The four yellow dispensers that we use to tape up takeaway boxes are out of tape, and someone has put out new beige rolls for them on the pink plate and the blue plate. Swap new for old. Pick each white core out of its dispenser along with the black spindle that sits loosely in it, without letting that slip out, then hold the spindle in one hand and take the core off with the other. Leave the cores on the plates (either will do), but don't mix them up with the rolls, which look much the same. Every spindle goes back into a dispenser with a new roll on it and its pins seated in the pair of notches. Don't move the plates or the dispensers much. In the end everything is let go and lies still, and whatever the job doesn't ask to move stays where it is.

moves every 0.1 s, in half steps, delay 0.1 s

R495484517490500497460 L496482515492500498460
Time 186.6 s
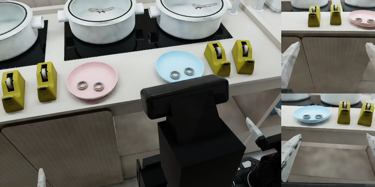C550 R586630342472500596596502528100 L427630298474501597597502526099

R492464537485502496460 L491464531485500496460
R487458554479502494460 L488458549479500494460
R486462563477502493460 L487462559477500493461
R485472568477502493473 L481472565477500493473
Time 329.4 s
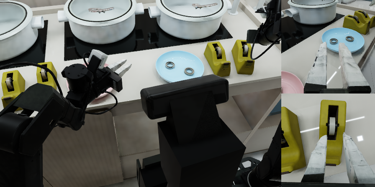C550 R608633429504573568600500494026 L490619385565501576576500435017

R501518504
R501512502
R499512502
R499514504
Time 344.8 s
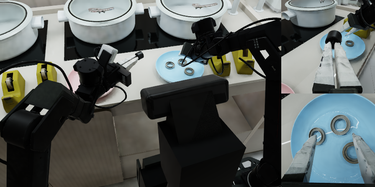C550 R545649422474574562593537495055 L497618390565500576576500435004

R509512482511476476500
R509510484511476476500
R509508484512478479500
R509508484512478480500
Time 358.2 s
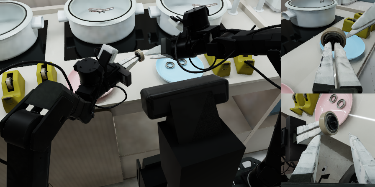C550 R506616389420550534560564548037 L497618390565500576576500435004

R498486487524500474500
R495488488522502473500
R493490488522500473500
R491492489524500474500
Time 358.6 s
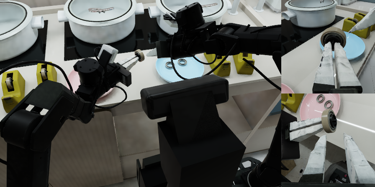C550 R506614388432558544572542556028 L497618390565500576576500435004

R490496491525500472500
R486502492523500471500
R483506495523500471500
R483510495520500474500
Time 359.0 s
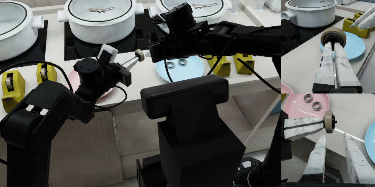C550 R505613387445561557578515560028 L497618390565500576576500435004

R483510495516500480500
R488508497508500488500
R492506498
R498504501
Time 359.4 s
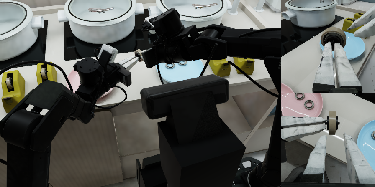C550 R503614386452562563580500560028 L497618390565500576576500435004

hold
R498504499
R498504499
R498504499
hold
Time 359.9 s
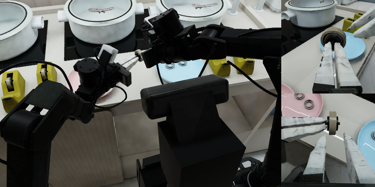C550 R503614386452562563580500560028 L497618390565500576576500435004

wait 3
R498502506
R494504513
R497504512
R497506510
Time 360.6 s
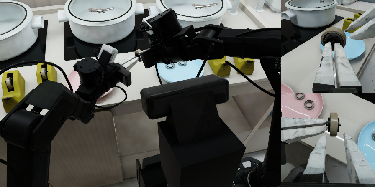C550 R502615387453562562579500561028 L497618390565500576576500435004

R495506509
R495508509
R495508511
R495508511
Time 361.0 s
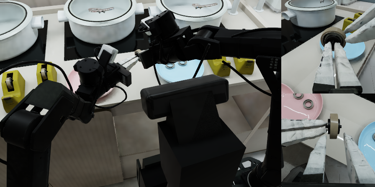C550 R501616388453562562579499561028 L497618390565500576576500435004

R495506509
R498502506
R501500504
hold
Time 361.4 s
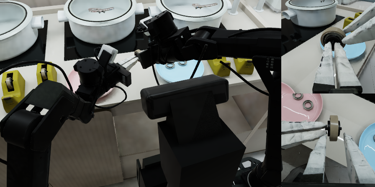C550 R500617389453562562580499561028 L497619390565500576576500435004

hold
R501500502499500502473
R499500502500500500472
R500500500500500500486
R500500500500500500491
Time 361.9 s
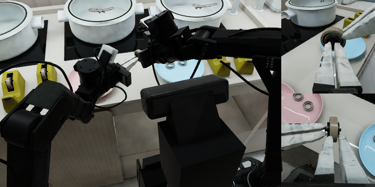C550 R500617390452562562579500561010 L497619390565500576576500435004

R500500500500500500491
R500500500500500500491
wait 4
L500500500500500500514
L500500500500500500514
L500500500500500500511
hold
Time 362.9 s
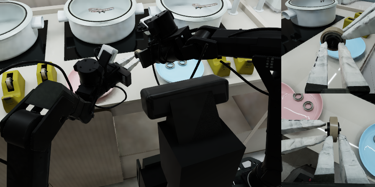C550 R500617390452562562579500561010 L497619390565500576576500435016

hold
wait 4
R524504509498504499491 L497500497
R549506518498508499491 L493500494
R567506527498512499491 L491498493
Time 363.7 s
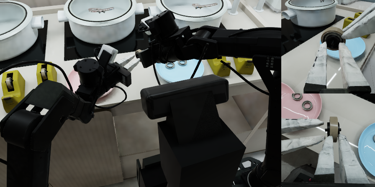C550 R503618391453563562580500560010 L497619389565501576576499435017

R571500528499512502491 L490500493
R571500527498514499491 L489496495
R573502527498514499491 L489498495
R571504527498514499491 L489498495
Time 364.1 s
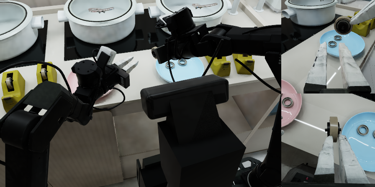C550 R517619397460564565586501552010 L495619388565501576576499435017

R573506527498514499491 L489498495
R571504527498512501491 L491498493
R573502527498514501491 L491498493
R573502527498514499491 L491498495
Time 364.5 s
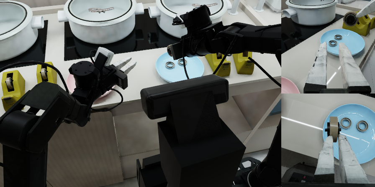C550 R530621402465566567589501545010 L494619387565501576576499435017

R571502527500514500491 L492498498
R571504527498514499491 L492498498
R571504527498514499491 L493498496
R571504527498514499491 L493498496
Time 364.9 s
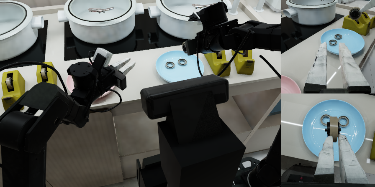C550 R543622407472567569593501536010 L493619387565501576576499435017

R572504525498514499491 L493496496
R573504527498514499491 L495496496
R573504527498514499491 L495498496
R573504527498514499491 L495498496
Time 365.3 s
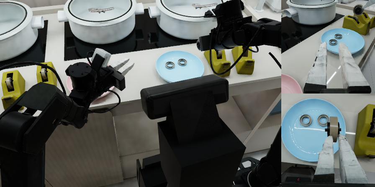C550 R559623414480568571596501527010 L492619386565501576576499435017

R571506527498514499491 L492498498
R571508527498514499491 L494498498
R571508528498514501491 L494498498
R571506528498514501491 L495498496
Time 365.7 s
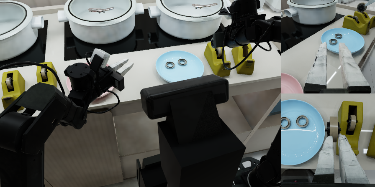C550 R571625418485569571598501519010 L492619385565501576576499435017

R571506528496514499491 L494498498
R571506528496514499491 L496498499
R571506528498514499491 L496498499
R571506528498514499491 L496498499
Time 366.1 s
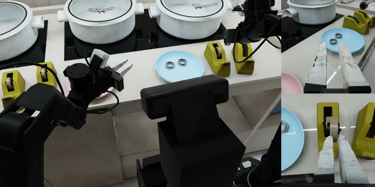C550 R584626423492571570600501510010 L491619385565501576576499435017

R571506527498512499491 L496498499
R571508528498512499491 L496500499
R569508528498514499491
R543504518498508499491
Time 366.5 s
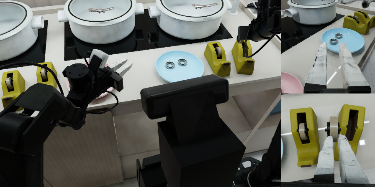C550 R598628429499572570600501501010 L491619385565501576576500435017

R534508514498506499491 L501500498
R534512514500508500491 L499500498
R535514514500508500491
R528514510498506499491
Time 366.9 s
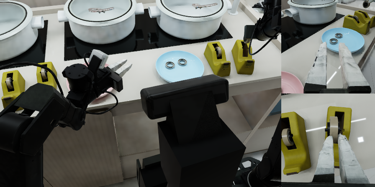C550 R605630431502573568600501496010 L491619385565501576576500435017

R515512506
R505514504500504500491
R501516502
R500518500
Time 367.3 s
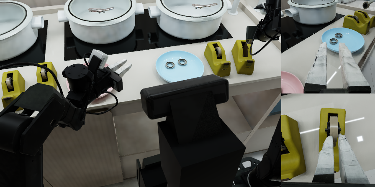C550 R608632433504573568600500493010 L490619385565501576576500435017

R500518500498504499491
R500516500
R498514499
R498508501
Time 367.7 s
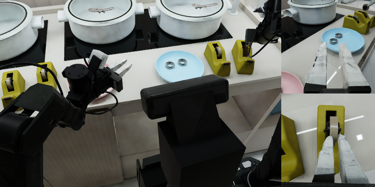C550 R609636433506573568600500491010 L490619385565501576576500435017

R498504501
hold
hold
hold
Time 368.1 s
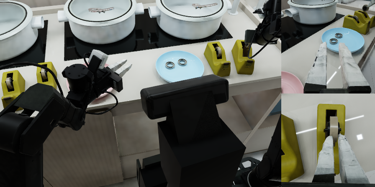C550 R609636433506573568600500491010 L490619385565501576576500435017

hold
R498506501
R499512502
R498516499
R498516499
R498510499
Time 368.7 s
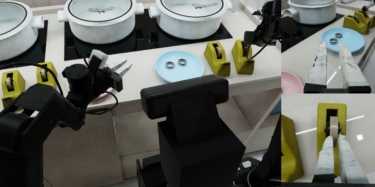C550 R608638433506573568600500491010 L490619385565501576576500435017

R500504500
hold
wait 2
R500506500
R502512501
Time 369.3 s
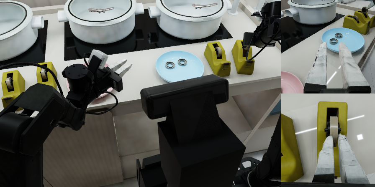C550 R608639433506573568600500491010 L490619385565501576576500435017

R501512498
R501514498
R500514500
R500510500
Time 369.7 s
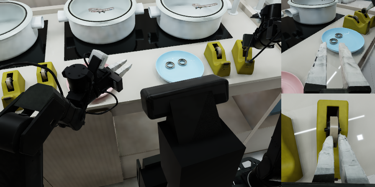C550 R608641433506573568600500491010 L490619385565501576576500435017

R501512498
R500512500
R501510498
R501512498
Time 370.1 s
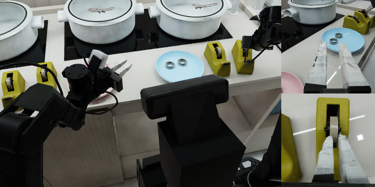C550 R608643433506573568600500491011 L490619385565501576576500435017

R500514500
R500512500
R501508498
hold
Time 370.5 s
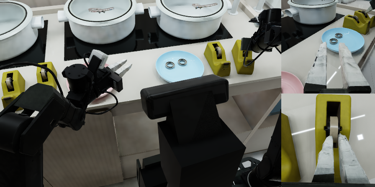C550 R608645433506573568600500491011 L490619385565501576576500435017

hold
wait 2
R500498500500500500517
R500498500500500500517
R500500500500500500513
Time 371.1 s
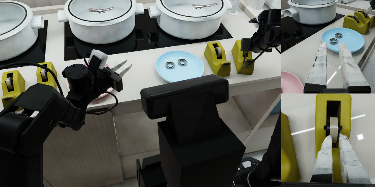C550 R608645433506574567600500491019 L490619385565501576576500435017

hold
hold
hold
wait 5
R498482485500500500540 L500500500500500500540
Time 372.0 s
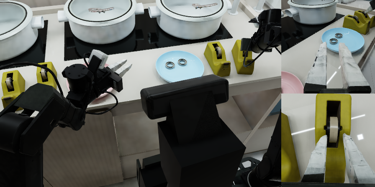C550 R608645433506574567600500491026 L490619385565501576576500435017

R496466470500500500540 L500500500500500500540
R496452457502500501540 L500500500500500500540
R495450451502500501540 L500500500500500500540
R494454446500500500528 L500500500500500500537
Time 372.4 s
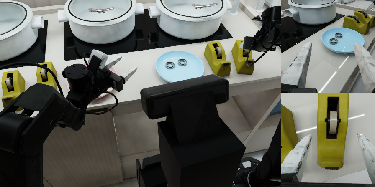C550 R608639427506573568600500491079 L490619385565501576576500435071

R496456449500500500512 L500500500500500500520
R499472468 L500500500500500500506
R499476473
R498480470
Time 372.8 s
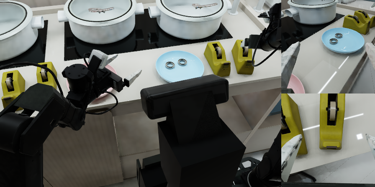C550 R607632419506573568600500491098 L490619385565501576576500435098

R498478470
R498478477
R499486481
R499488483
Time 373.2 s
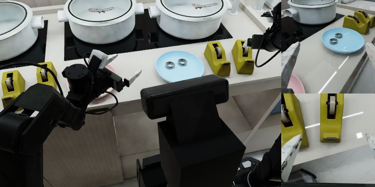C550 R607628415506573568600500491098 L490619385565501576576500435098

R500488485
R499488487
R499488487
R498490487
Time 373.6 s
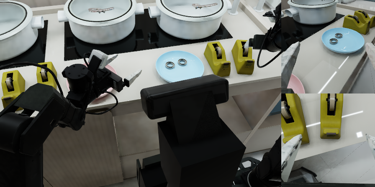C550 R606626412506574568600500491098 L490619385565501576576500435098

R498492491
R499496496
hold
hold
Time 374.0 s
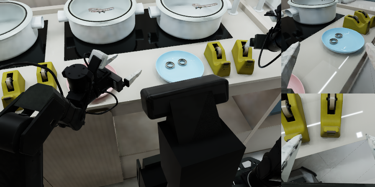C550 R606625411506573568600500491098 L490619385565501576576500435098

hold
hold
hold
hold
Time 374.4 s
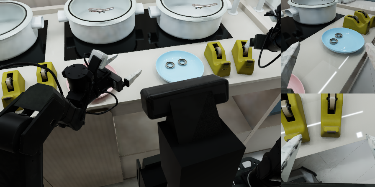C550 R606625411506573568600500491098 L490619385565501576576500435098

hold
hold
hold
hold
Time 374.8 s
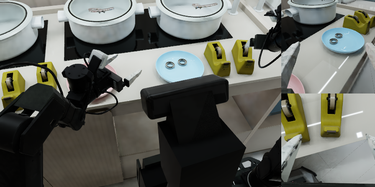C550 R606625411506573568600500491098 L490619385565501576576500435098

hold
hold
hold
hold
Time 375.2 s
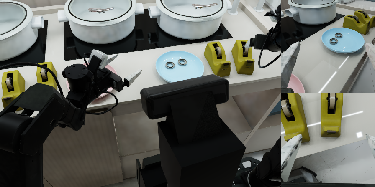C550 R606625411506573568600500491098 L490619385565501576576500435098

done
